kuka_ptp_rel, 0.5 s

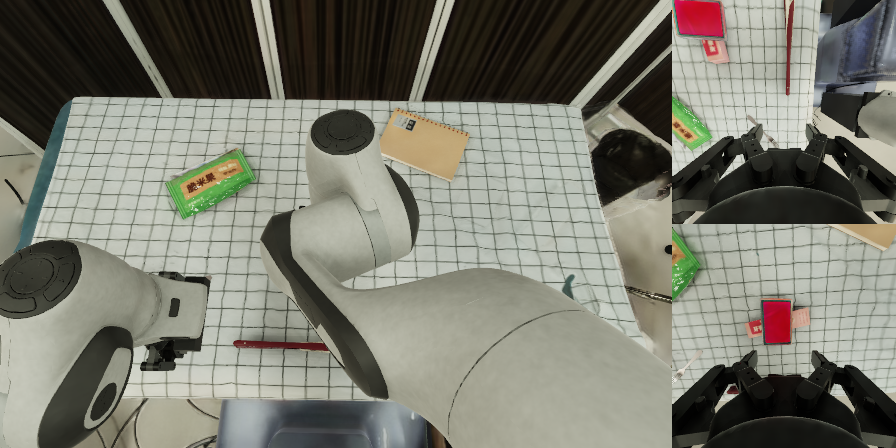R joints 19 12 4 -122 -2 134 -18, 520 -25 169, 0 0 -100, -4 -100 0, 85. L joints -11 -30 7 -162 5 132 36, 341 222 204, -1 0 -100, -100 -2 1, 68. Camera 278 -23 834, 37 1 -93, 4 -100 1

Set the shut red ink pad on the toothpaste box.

R: PTP_REL {A1 0.04, A2 -0.30, A3 0.00, A4 -0.20, A5 -0.03, A6 -0.08, A7 0.13}
L: GRIP(68.3)
